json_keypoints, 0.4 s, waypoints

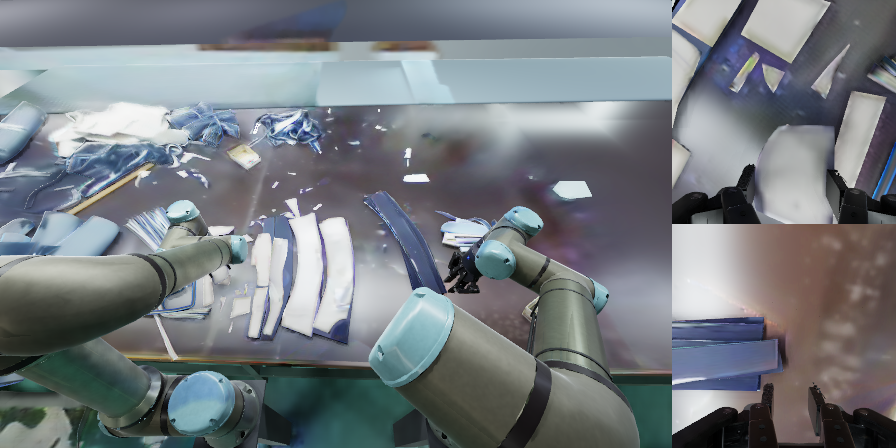R 322 -339 132, -2 26 -97, -100 -8 0, 31. L 423 437 55, 0 0 -100, -58 81 0, 59. Camera -93 1 915, 65 2 -76, 1 -100 -2
{"right": {"points": [324.8, -370.3, 247.8, 347.8, -337.2, 131.9, 296.7, -341.2, 131.9]}, "left": {"points": [423.0, 436.4, 175.3, 400.2, 469.0, 55.4, 446.1, 404.7, 55.2]}}

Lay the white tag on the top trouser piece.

{"right": {"points": [324.8, -370.4, 247.7, 347.5, -337.2, 131.8, 296.9, -341.2, 131.9]}, "left": {"points": [533.9, 341.8, 192.0, 514.0, 374.4, 72.0, 554.8, 309.8, 72.0]}}
